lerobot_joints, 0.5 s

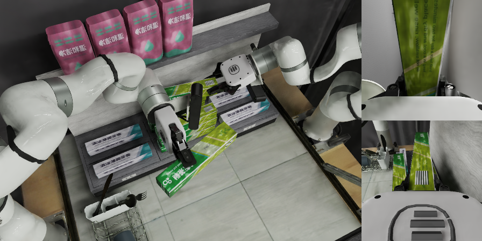R joints -47 -30 19 25 118 30 57, 200 -127 274, 13 91 -40, 99 -14 0, 36. L joints 34 7 -11 67 -77 107 33, -85 82 414, -100 -4 0, 0 0 100, 39. Camera -322 210 1070, 47 -21 -86, -40 -92 1
{"right_j1.pos": -47.2, "right_j2.pos": -30.2, "right_j3.pos": 18.9, "right_j4.pos": 24.9, "right_j5.pos": 118.4, "right_j6.pos": 29.6, "right_j7.pos": 57.4, "right_grip.pos": 41, "left_j1.pos": 33.8, "left_j2.pos": 7.4, "left_j3.pos": -10.6, "left_j4.pos": 66.6, "left_j5.pos": -76.8, "left_j6.pos": 107.1, "left_j7.pos": 32.8, "left_grip.pos": 44}

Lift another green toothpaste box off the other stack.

{"right_j1.pos": -46.2, "right_j2.pos": -32.9, "right_j3.pos": 18.8, "right_j4.pos": 23.1, "right_j5.pos": 118.2, "right_j6.pos": 29.2, "right_j7.pos": 58.7, "right_grip.pos": 30, "left_j1.pos": 34.1, "left_j2.pos": 5.4, "left_j3.pos": -10.0, "left_j4.pos": 66.8, "left_j5.pos": -73.5, "left_j6.pos": 106.5, "left_j7.pos": 30.7, "left_grip.pos": 29}
